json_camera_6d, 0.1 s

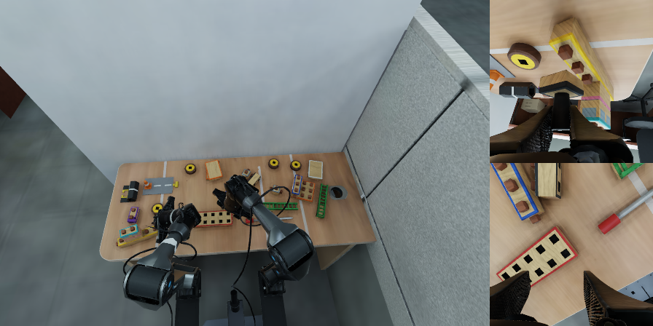R -53 179 969, -12 48 87, 81 55 -19, 53. L -329 215 953, -71 22 67, -12 90 -42, 17. Camera 1026, 0 -56 -83
{"right": {"position": [-0.053, 0.179, 0.969], "rotation": [0.569, -0.683, 0.458, 0.813, 0.551, -0.189], "gripper": 0.053}, "left": {"position": [-0.329, 0.215, 0.953], "rotation": [0.696, 0.383, 0.608, -0.123, 0.897, -0.424], "gripper": 0.017}}

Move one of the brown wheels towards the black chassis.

{"right": {"position": [0.023, 0.164, 0.960], "rotation": [0.416, -0.836, 0.357, 0.909, 0.393, -0.140], "gripper": 0.053}, "left": {"position": [-0.328, 0.218, 0.961], "rotation": [0.672, 0.435, 0.599, -0.173, 0.879, -0.445], "gripper": 0.000}}
